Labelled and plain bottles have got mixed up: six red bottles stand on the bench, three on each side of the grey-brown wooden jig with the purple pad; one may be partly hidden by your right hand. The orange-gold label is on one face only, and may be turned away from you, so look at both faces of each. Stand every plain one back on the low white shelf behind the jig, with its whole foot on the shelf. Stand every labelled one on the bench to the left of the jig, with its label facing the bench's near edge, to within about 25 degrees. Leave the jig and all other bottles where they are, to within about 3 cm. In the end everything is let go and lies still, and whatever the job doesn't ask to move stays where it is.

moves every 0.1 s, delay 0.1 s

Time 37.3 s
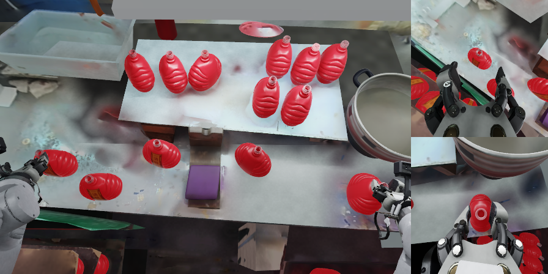C566 R637694296513567573598501481034e597672181 L380672310462567564586501551078e389640193

R500500500500500500475
R500500500500500500476
R500500500500500500476
hold
R500480500
R500460500
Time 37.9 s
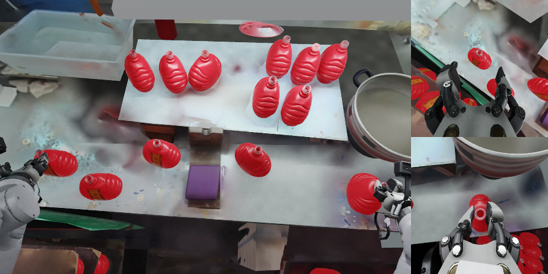C566 R637694296513568572598501481024e597672182 L380672310462567564586501551078e389640193

R502462505503500498490
R503479506504500498490
R501495502
R501496501
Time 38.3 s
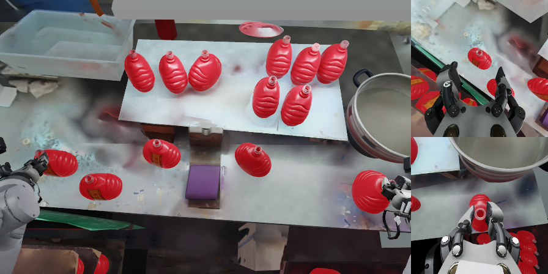C566 R637685296514567572598501481024e600671183 L380672310462567564586501551078e389640193

R501496501
R501496502
R500496502
R500497501
R500497501
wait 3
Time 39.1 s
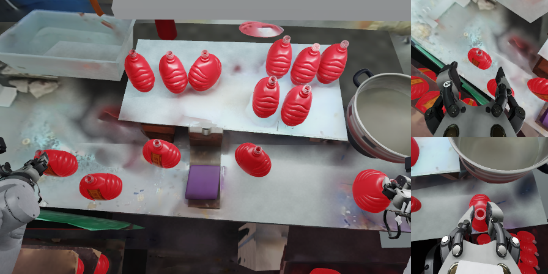C566 R637684296514567573598501481024e600671184 L380672310462567564586501551078e389640193

hold
R498485501
R497471502
R490459509
R484457512e524487518
R476465517e525485517
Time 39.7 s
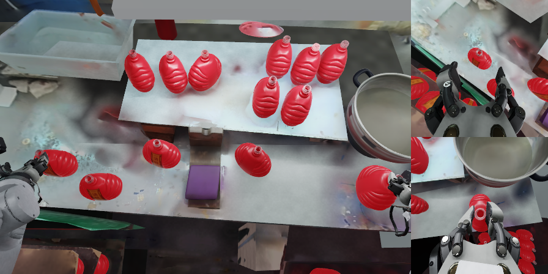C566 R634673298514567573598502480024e603670188 L380672310462567564586501551078e389640193

R476475517500498498490
R484489510
R483493512e514490508
R477495515e517487511
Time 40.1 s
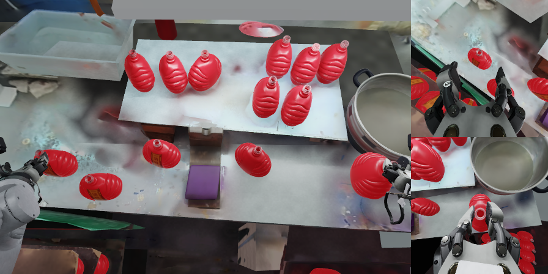C566 R626664304513567573598502481024e609666194 L380672310462567564586501551078e389640193

R472496519
R473497520499498499490
R474498523e507489523
R475498526e508487524
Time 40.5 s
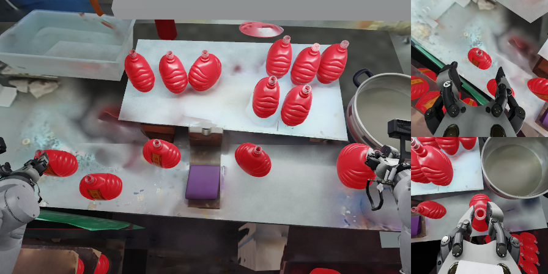C566 R615663312512567573598501482024e613662201 L380672310462567564586501551078e389640193

R481497528
R483497530
R486497533501499500490
R488497534e497488529
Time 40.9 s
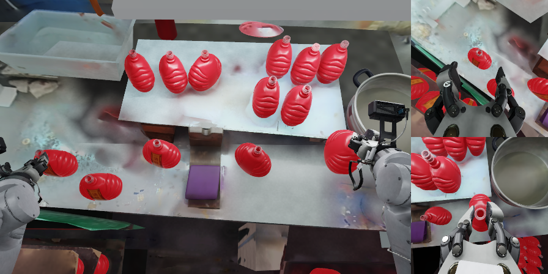C566 R608662323512567573599501483024e614658212 L380672310462567564586501551078e389640193

R494497535e498485529
R499497535
R502497536
R501498536500499500490
